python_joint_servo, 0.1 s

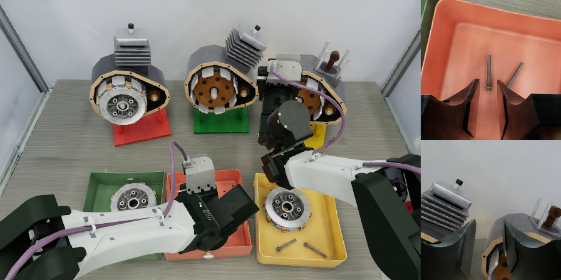R joints 26 115 69 71 33 -19, 540 -149 276, 93 -14 34, -18 -98 10, 32. L joints -58 110 69 -27 -49 -62, 305 33 50, 76 21 -62, 26 -96 -1, 22. Camera 4 0 709, 60 1 -80, 2 -100 0
right.servo_j([0.457, 2.015, 1.200, 1.235, 0.569, -0.338])
right.gripper.move(0.032)
left.servo_j([-1.004, 1.926, 1.200, -0.472, -0.854, -1.077])
left.gripper.move(0.022)

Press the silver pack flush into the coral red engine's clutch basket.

left.servo_j([-1.017, 1.854, 1.269, -0.615, -0.859, -1.093])
left.gripper.move(0.063)
